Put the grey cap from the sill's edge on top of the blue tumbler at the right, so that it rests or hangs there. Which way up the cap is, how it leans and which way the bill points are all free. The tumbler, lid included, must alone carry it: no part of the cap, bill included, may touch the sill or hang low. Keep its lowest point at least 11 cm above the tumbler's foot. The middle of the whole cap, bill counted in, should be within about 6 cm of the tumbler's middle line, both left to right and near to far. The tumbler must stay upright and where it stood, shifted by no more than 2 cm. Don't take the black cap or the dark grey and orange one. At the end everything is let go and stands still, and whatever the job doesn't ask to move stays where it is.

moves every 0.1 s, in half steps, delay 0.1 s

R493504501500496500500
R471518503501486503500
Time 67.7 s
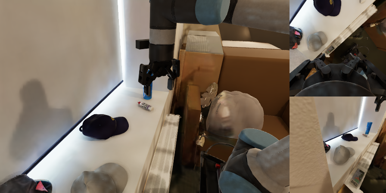C528 R516566375499600499584501554085

R439536504500472504500
R409560501501456507500
R387582491501444507500
R371602478502434508500
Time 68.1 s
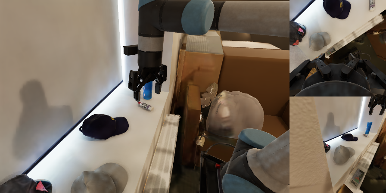C528 R504573376496600499572504569085

R361618459504426509500
R362634439503422511500
R371644419503420511500
R387648403503420511500
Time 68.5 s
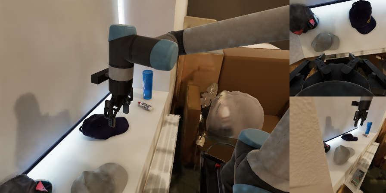C528 R478594369489599498533505594085

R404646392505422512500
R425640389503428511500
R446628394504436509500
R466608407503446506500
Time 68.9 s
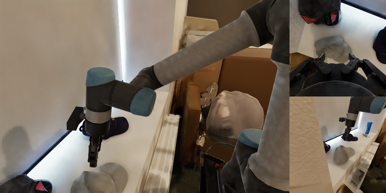C528 R461619350483598495485503599085

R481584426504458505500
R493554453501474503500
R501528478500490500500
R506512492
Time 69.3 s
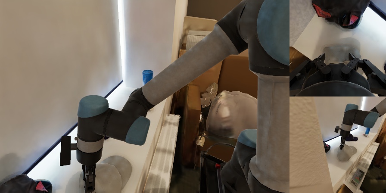C528 R456632338480598492462500592085

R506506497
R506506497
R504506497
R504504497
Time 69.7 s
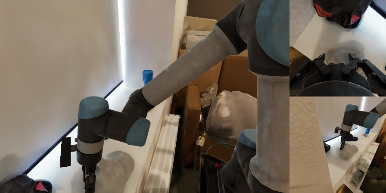C528 R456633338480598492462500592085

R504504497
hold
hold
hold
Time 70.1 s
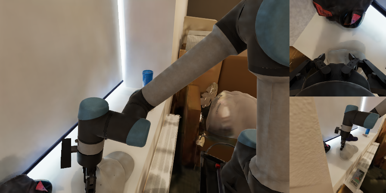C528 R457633338481598492462500592085

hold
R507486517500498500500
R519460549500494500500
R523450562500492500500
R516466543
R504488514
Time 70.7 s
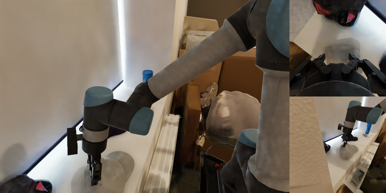C528 R460627345482598491459500591085

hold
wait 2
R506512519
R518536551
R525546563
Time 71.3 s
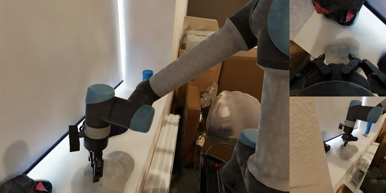C528 R461628347481598491458500591085

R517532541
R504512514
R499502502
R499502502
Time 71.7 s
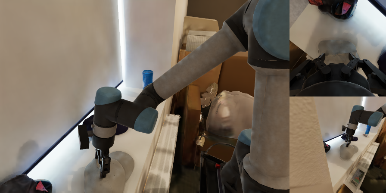C528 R463633354481598491458500591085

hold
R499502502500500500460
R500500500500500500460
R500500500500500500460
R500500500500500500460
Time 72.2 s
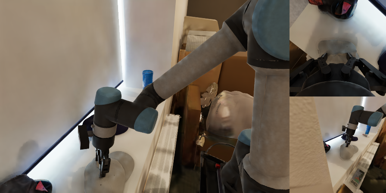C528 R463633354481598491458500591063

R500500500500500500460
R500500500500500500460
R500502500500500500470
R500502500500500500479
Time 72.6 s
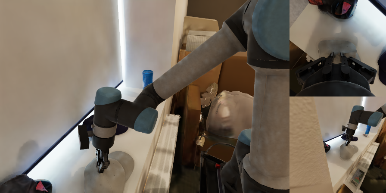C528 R463633354481598491458500591021

R500500500500500500480
R500500500500500500481
R500502500500500500481
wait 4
R499492518500506500490
R496468571500524500490
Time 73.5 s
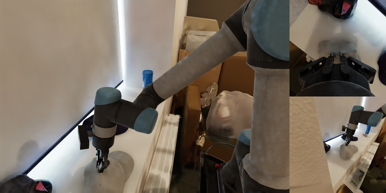C528 R463633354481598491458500591019

R497434644500548500490
R509396716501572498490
R538366763501590498490
R535404680502562501490
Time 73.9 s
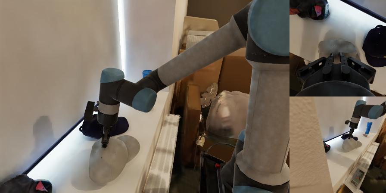C528 R464621382481598497490501599019

R563392686501566503490
R599372705502578501490
R588386679502568501490
R607390655504566502490
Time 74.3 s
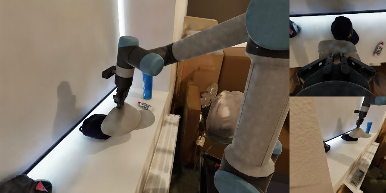C528 R478601419482598506537501593019

R630384647504570502490
R673356673504588502490
R643386618502568501490
R596424567502542501490
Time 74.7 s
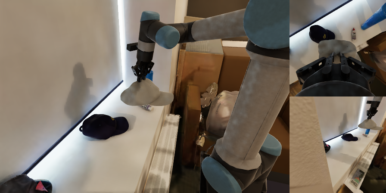C528 R502581446487598514574500568019

R542462527502518501490
R511484506
R499490502
R500492500
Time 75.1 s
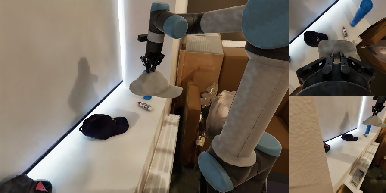C528 R510574452489598516582500558019

R500492500
R500492500
R500494500
hold
hold
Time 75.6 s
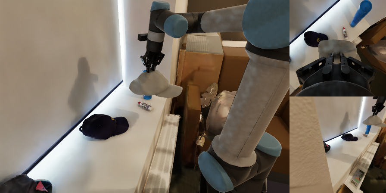C528 R510574452488598517582500557019

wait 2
R497496510
R492488532
R485480567
R477474601
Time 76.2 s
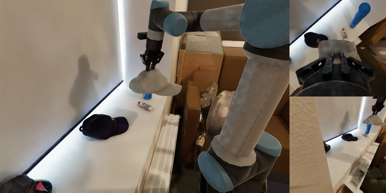C528 R509572456488598517582500557020

R472472632
R471474655
R474482670
R479492679
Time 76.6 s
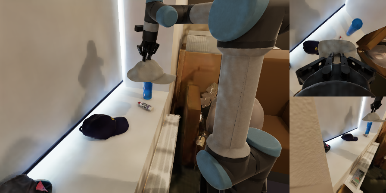C528 R505566480488598517582500557020

R484504682
R490518679
R497530666
R504538650
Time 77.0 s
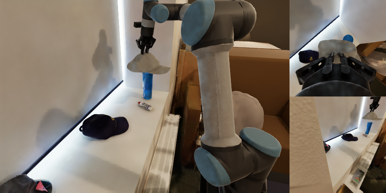C528 R502565512488598517582500557020

R508540629
R509540605
R508538577
R507530547
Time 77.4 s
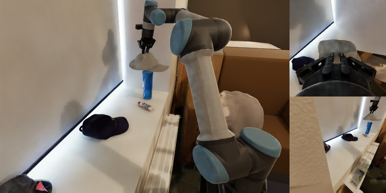C528 R503570535488598517582500557020

R505520521
R502512505
R501510503
R501508503
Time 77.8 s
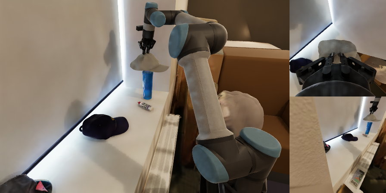C528 R503572539488598517582500557020

R501508503
R500506500
R500504500
hold
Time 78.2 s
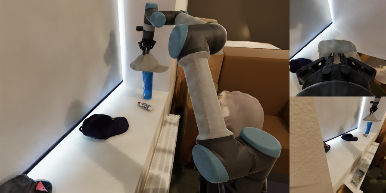C528 R503573539488598517582500557020

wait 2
R501526503
R500582504
R501630503
R502616496
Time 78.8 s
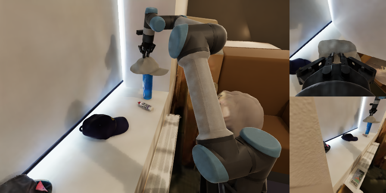C528 R503583540488598516582500557020

R502556496
R500508496
R501490498
R501492498
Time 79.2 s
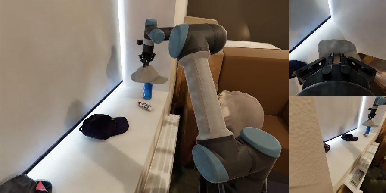C528 R504595539488598516582500557020

R500492500
R498492499
R498492499
R500494500
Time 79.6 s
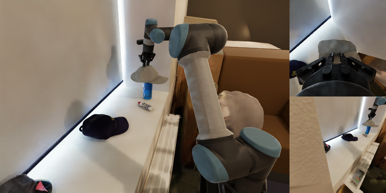C528 R504594539488598516582500557020

hold
R498500499
R498502499
R498504499502500501536
R500504500502500501536
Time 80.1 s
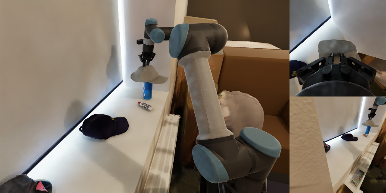C528 R504594539488598517582500557020

R501502498500500500540
R501500498500500500540
R501492498500500500540
R500482500500500500534
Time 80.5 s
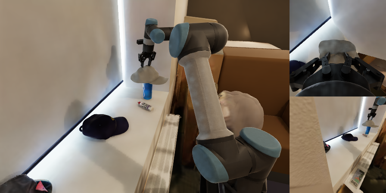C528 R504594539488598518582500557056

R500484500498500499523
R500492500498500499512
hold
R500506500
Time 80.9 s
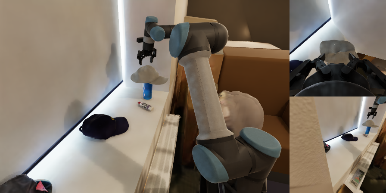C528 R504591539488598517582500557085

R500508500
R500506500
R500506500
R500506500
R500504500
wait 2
R512454486
R535362455
R547324439
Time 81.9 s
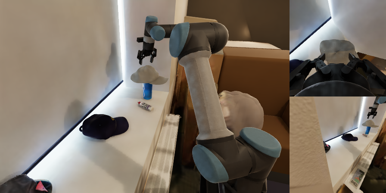C528 R505587537488598516582500557085

R533378459
R512456486
R502490501
R502492501
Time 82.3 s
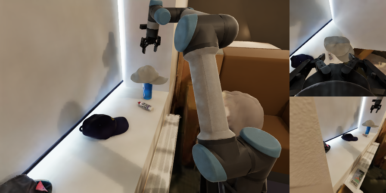C528 R510569531489598516582500557085

R502492501
R502494501
R502494501
R500496500
hold
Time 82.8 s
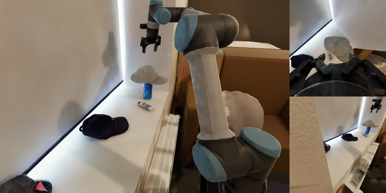C528 R510569531488598517582500557085

hold
hold
hold
hold
